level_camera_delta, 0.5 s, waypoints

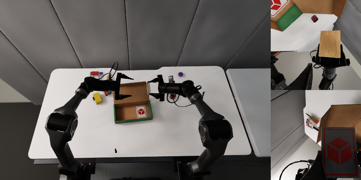R 94 803 462, -73 59 35, 12 62 -78, 63. L -22 768 446, 91 39 14, 11 -56 82, 86. Camera 1025, 1 87 49, 100 -1 0

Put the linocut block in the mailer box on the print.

R442452481491499538488 L497495506500496496501
